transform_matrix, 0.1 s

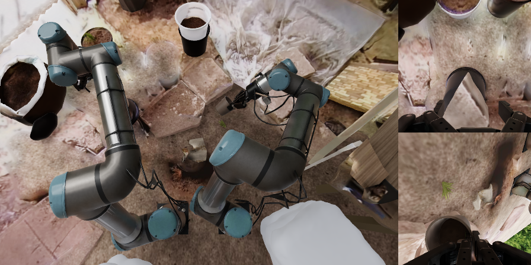R 511 -145 147, -28 72 -63, -82 16 55, 7. L 579 445 260, -3 -5 -100, 68 -73 1, 88. Camera 80 -3 1160, 29 1 -96, -1 -100 -1
right matrix: -0.501 -0.818 -0.283 0.511 -0.674 0.164 0.721 -0.145 -0.543 0.552 -0.633 0.147; gripper: 0.007
left matrix: 0.733 0.679 -0.033 0.579 0.678 -0.734 -0.045 0.445 -0.055 0.011 -0.998 0.260; gripper: 0.088

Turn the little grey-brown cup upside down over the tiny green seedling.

right matrix: -0.583 -0.758 -0.293 0.507 -0.582 0.138 0.802 -0.131 -0.567 0.638 -0.521 0.165; gripper: 0.000
left matrix: 0.733 0.680 -0.032 0.578 0.678 -0.733 -0.045 0.444 -0.054 0.011 -0.998 0.266
